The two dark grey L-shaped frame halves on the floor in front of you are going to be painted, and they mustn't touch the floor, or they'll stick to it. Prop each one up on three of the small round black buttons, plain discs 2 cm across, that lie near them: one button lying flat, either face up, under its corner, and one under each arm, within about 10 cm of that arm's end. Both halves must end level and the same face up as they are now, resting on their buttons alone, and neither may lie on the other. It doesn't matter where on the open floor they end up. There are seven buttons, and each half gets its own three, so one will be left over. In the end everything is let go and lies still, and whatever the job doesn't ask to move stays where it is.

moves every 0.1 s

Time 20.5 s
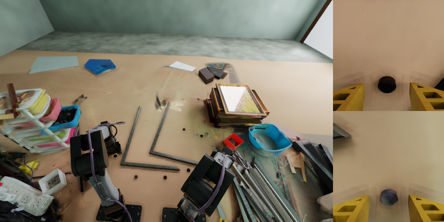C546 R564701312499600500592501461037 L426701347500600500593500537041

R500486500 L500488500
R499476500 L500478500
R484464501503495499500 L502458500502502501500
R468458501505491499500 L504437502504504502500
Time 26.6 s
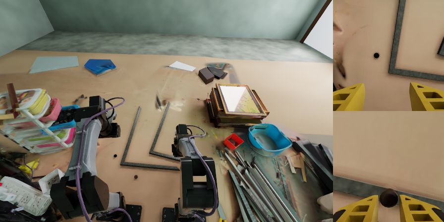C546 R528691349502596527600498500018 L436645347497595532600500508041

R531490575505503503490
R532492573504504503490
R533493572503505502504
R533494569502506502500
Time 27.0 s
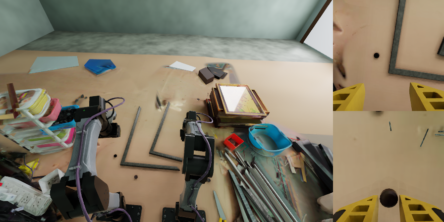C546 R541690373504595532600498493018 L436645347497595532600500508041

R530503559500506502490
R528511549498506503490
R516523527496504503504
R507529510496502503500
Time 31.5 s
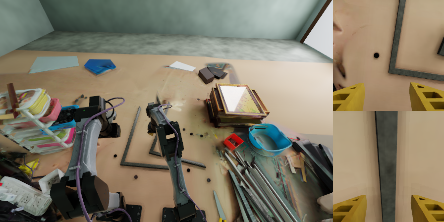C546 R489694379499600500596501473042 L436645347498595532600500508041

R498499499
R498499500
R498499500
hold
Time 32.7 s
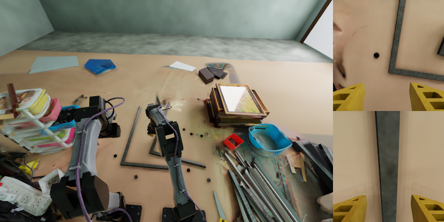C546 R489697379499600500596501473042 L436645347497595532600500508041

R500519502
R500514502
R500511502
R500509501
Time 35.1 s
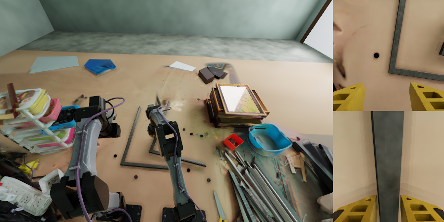C546 R489697379499600500597501475020 L436645347497595532600500508041

R502457477502479500490
R504467465501471500490
R504472463502467500490
R505477466504465501490
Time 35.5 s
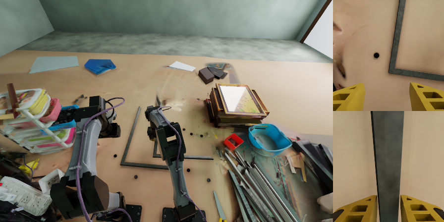C546 R490692367501600495600499499020 L436645347497595532600500508041

R506481471505465502490
R509482474507465503490
R511482476507464504490
R515483476507464504490
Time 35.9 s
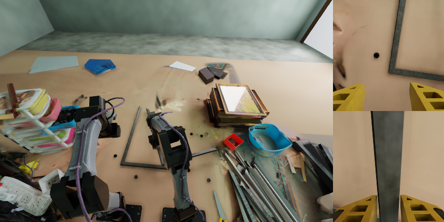C546 R494692355501600493595501531020 L436645347497595532600500508041

R517483477507464504490
R522485476507464504490
R526486476507464503490
R532487476507464503490
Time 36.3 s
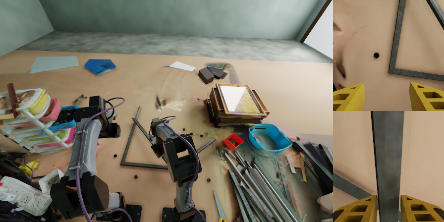C546 R501691342501600494579503561020 L436645347497595532600500508041

R534487477507464503490
R538488476506464503490
R541489476506464502490
R545490472504463502490
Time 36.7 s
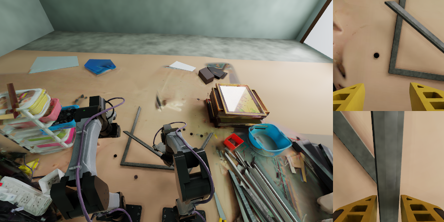C546 R513690331500600495556504583020 L436645347497595532600500508041

R548491468503462501490
R551492467503462501490
R554493464502461500490
R548498470502464500490
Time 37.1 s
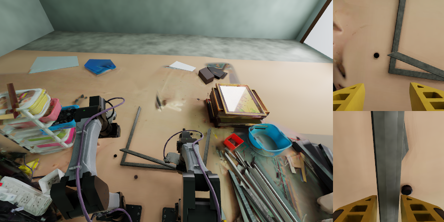C546 R529689321500600499530501596020 L436645347497595532600500508041

R540504475502466499490
R523511484501474499490
R511514494502481499490
R505507502504489499490
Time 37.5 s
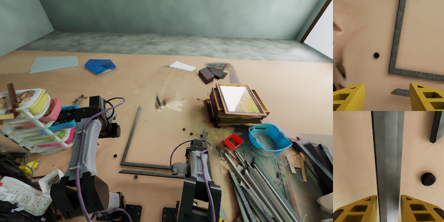C546 R536693313500600496508504600020 L436645347497595532600500508041

R504502504504495499490
R504498504503498500490
R503498503
R503497502
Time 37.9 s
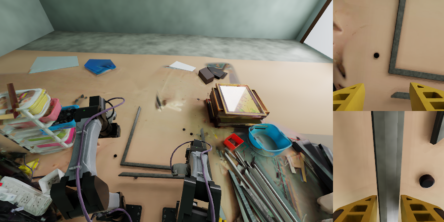C546 R536694314501600497505503600020 L436645347497595532600500508041

R502497502
R502497502
R502497502
R501498502
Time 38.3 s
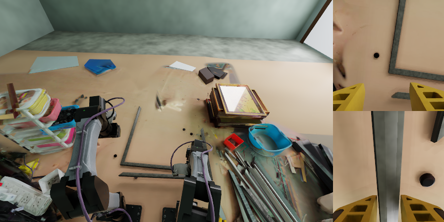C546 R537694314501600497505502600020 L436645347497595532600500508041

R500498502
R500498502
R500498502
R500498502
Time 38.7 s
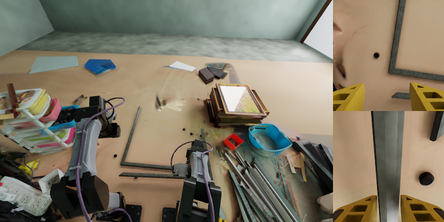C546 R537694314501600498504502600020 L436645347497595532600500508041

R499499502
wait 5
R498504501501501501490 L501507508498501500500
R496508502502501501490 L503514516496502499500
R496513501 L505527531493504499500
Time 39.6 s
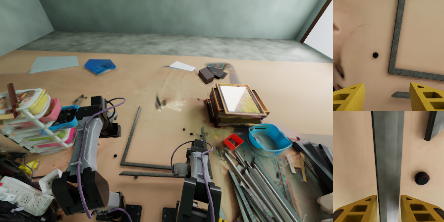C546 R537694315501600501505499600020 L437649349499596528600499507041

R496517498 L506533543493505499500
R497517496 L507537554493505500500
R497516497 L506535560494505501500
R497514497 L506534564495505501500
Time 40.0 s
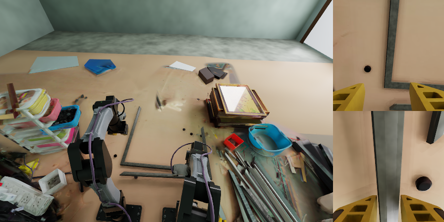C546 R537697316501600503505497600020 L440664363502599514600498500041

R497513496497501501490 L506536563494505501500
R498511495497500501490 L507538560493505501500
R498509493496500501490 L507541557491505501500
R498508492496500501490 L507543545492504501500
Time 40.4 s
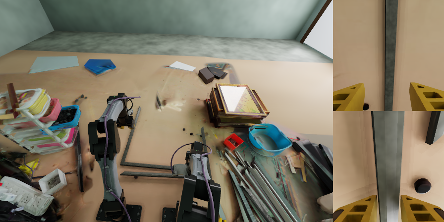C546 R537698316501600503505496600020 L443680385501600507600499495041

R497508492496500501490 L507545531491504501500
R497508492496499501490 L505539510492503501500
R497508492496499501490 L503532503495502501500
R497508492496500501490 L502517499497501501500
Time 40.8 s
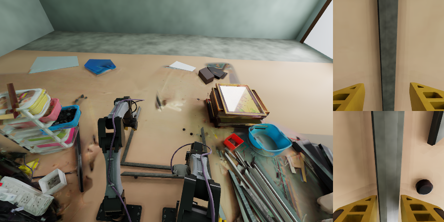C546 R537699315501600502505498600020 L444692390501600501600499493041

R498507493496500501490 L501509499
R499504496 L502507498
R499501498 L502507497
L502507497497501500500
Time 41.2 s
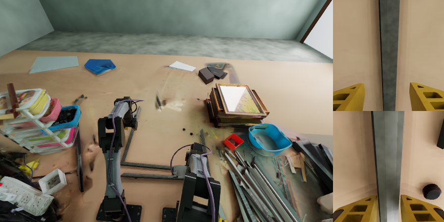C546 R537700314500600500505500600020 L444692391500600502600500493041

L503507496497501500500
L502506496497501500500
L502504497
L501502497
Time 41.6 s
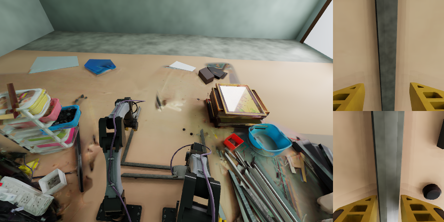C546 R537700314500600500505500600020 L444694391500600501600500493041

L500501497
L500499497
L500499498
L500499498
L500499498
L500499498
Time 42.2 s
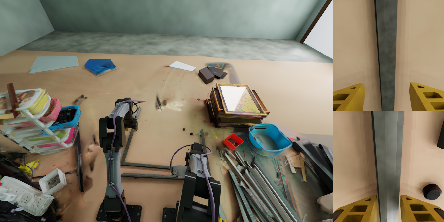C546 R537700314500600500505500600020 L444694390500600500600500493041

hold
hold
hold
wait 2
R500500499500500500523 L500506501
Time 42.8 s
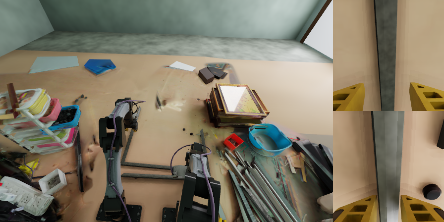C546 R537700315500600500505500600021 L444694390500600499600500493041

R500500499500500500523 L500513501
R500499498500500500520 L500518501
R501497500 L499522502
R502485502 L499519505
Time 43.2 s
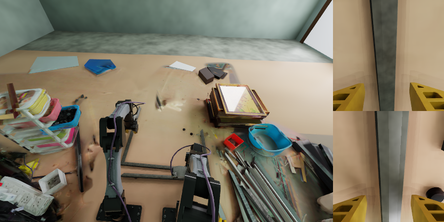C546 R536701313499600499505501600042 L444698388500600497600500493041

R502475502 L499516506503500500500
R503453509502509500500 L499510507503501500500
R505436516504517502500 L499507507503501500500
R507434520504532505500 L499506507503500500500
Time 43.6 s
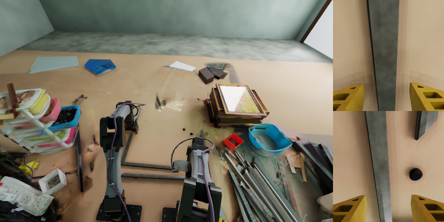C546 R537688318498600502513498599042 L444700388500600497600500493041

R507441518503542508500 L499505507503500500500
R508450516502551510500 L499505506503500500500
R507455517502554511500 L499505504
R507456520503556511500 L499504502
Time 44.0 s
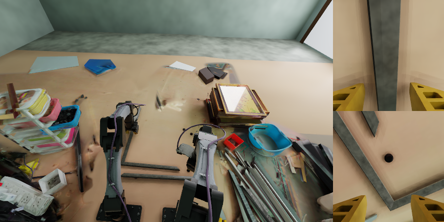C546 R540672324493599508556497583042 L444701390500600499600500493041

R508456523505557510500 L500502501
R510455525507557509500
R511455527509558508500
R513454527510559506500
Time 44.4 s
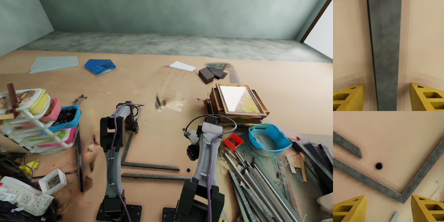C546 R542660331492598519590499543042 L444701390500600500600500493041

R514454529511559505500
R514457527511555504500
R515461525510550502500
R513473517507535500500
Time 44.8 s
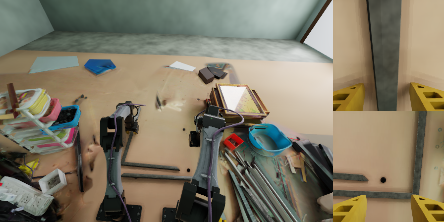C546 R544649338498596529600504495042 L444702390500600499600500493041

R512482511505523498500
R511489507504513497500
R510490507504507495500
R510489508505504495500
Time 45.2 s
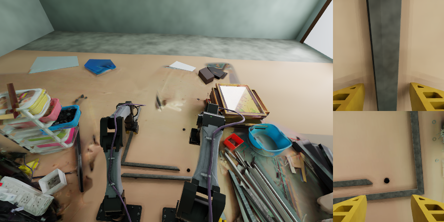C546 R544648338500596528598505481042 L444702390500600499600500493041

R509489508505503495500
R508490507505502495500
R506493506504501496500
R504495506503500498500
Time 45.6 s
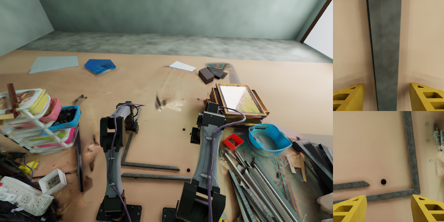C546 R546646338504596529598502479042 L444702390500600499600500493041

R503495506503500498500
R502496505503500499500
R501499504
R500500502
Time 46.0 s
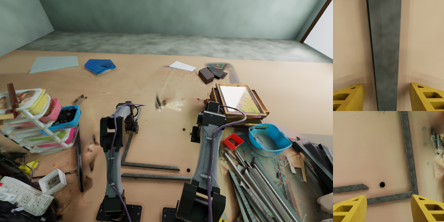C546 R547645339506595532598501479042 L444702390500600499600500493041

hold
hold
hold
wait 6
L500499500500500500460
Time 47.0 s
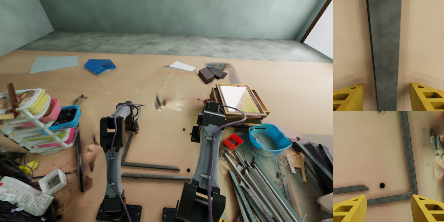C546 R547645340506595532598501479042 L444702390500600499600500493030

L500499500500500500460
L500499500500500500480
L500499500500500500481
L500499500500500500481
L500493499
L500486498499500500490
L501472497
L501457497499498500490
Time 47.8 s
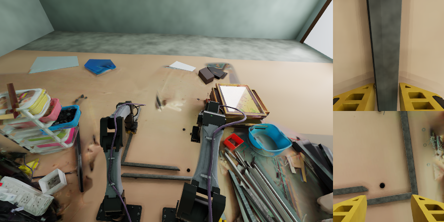C546 R547645340506595532598501479042 L444700389500600498600500492020

L509454490501489500490
L518457483503480500490
L526467471503472500490
L531474466503468500490
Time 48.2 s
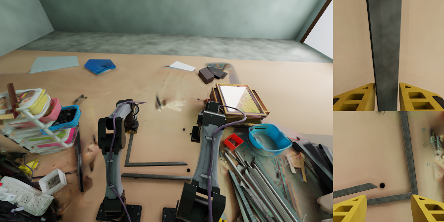C546 R547645340506595532598501479042 L449692381500600495600501507020

L531481469505465500490
L529486475507462500490
L529487479508461500490
L530486481509461500490
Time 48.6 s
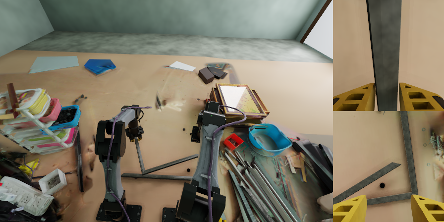C546 R547645339506595532598501479042 L457691367499600492593504537020

L530486481509461500490
L531487480509461500490
L530488479509460499490
L531489478508460499490
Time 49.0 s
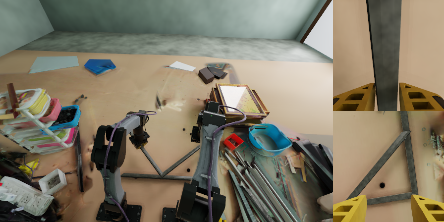C546 R547645339506595532598501479042 L466690356499600494576505565020

L531489478508460499490
L532489478508460498490
L532490476507460498490
L532491476507460498490
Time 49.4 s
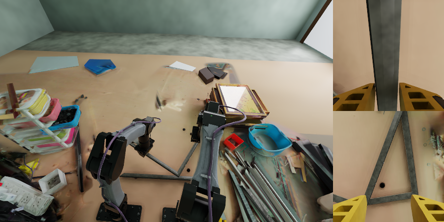C546 R547645339506595532598501479042 L475690344498600495551505586020

L530496478506461497490
L528502480506463497490
L520508490506472497490
L513511500506480497490
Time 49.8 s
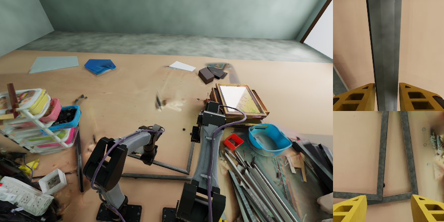C546 R547645339506595532598501479042 L481693335498600495526505596020

L508505508506488496490
L506500509506493496490
L506497508505496497490
L505497506504497497490
